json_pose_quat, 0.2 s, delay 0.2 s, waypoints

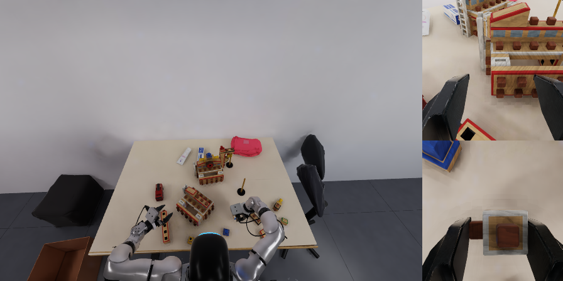R 284 -147 42, -12 47 -87, 96 29 2, 42. L 275 222 131, 76 -60 -26, -62 -79 0, 58. Camera -61 -8 1004, 70 1 -72, 2 -100 1
{"right": {"position": [0.284, -0.147, 0.042], "rotation": [0.195, -0.575, -0.779, -0.159], "gripper": 0.042}, "left": {"position": [0.275, 0.222, 0.131], "rotation": [0.201, 0.750, -0.258, 0.576], "gripper": 0.058}}

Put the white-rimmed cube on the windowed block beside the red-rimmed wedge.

{"right": {"position": [0.278, -0.146, 0.042], "rotation": [0.211, -0.575, -0.776, -0.153], "gripper": 0.000}, "left": {"position": [0.275, 0.221, 0.132], "rotation": [0.199, 0.752, -0.257, 0.573], "gripper": 0.059}}
